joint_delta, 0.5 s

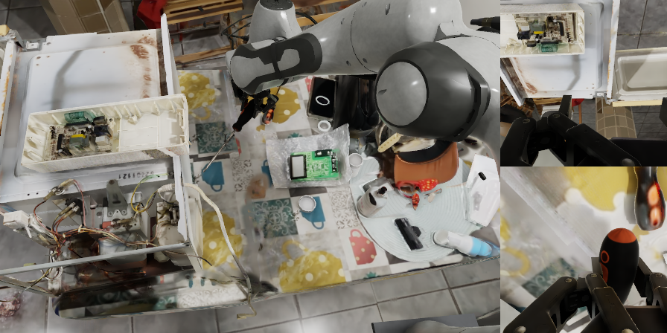R joints 10 66 14 -76 -9 139 -122, 659 -76 77, -6 12 -99, -61 -79 -6, 36. L joints 3 -62 8 -161 2 127 6, 352 402 582, 49 -2 -87, 0 100 -2, 89. Camera 65 10 904, 45 -8 -89, -9 -100 4

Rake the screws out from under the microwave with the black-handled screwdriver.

R512557500554499527494464
